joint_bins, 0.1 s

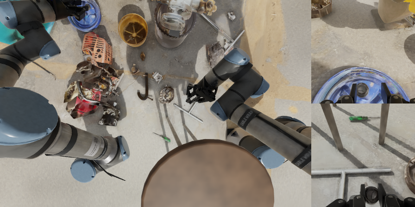R joints -48 -105 -128 -49 134 -106, 263 -107 57, -58 41 -71, 59 81 -2, 22. L joints -67 -127 -98 -24 49 59, 763 405 72, 50 -50 -71, -70 -71 1, 39. Camera 343 94 761, -12 -2 -99, -6 -100 3

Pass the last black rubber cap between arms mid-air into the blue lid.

129 128 138 125 128 151 0 126 140 115 134 130 117 128
